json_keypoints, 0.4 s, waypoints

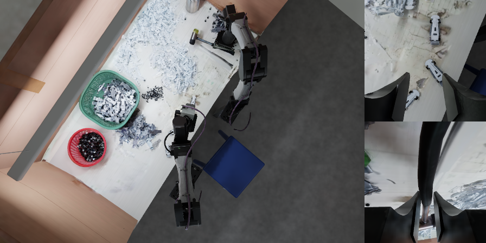R 254 -439 52, 2 17 -98, -26 95 16, 19. L 184 -37 101, 25 -68 -69, -94 -35 1, 49. Camera 156 35 1294, 3 -4 -100, -84 -54 0
{"right": {"points": [251.1, -459.9, 170.7, 259.0, -457.9, 49.3, 248.9, -420.4, 55.7]}, "left": {"points": [153.6, 44.2, 184.1, 151.2, -49.7, 101.8, 216.0, -25.2, 101.2]}}

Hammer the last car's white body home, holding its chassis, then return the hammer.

{"right": {"points": [247.7, -454.9, 167.7, 247.9, -438.5, 48.4, 242.7, -419.6, 52.6]}, "left": {"points": [153.6, 44.2, 184.1, 151.0, -49.8, 101.8, 216.2, -25.1, 101.1]}}
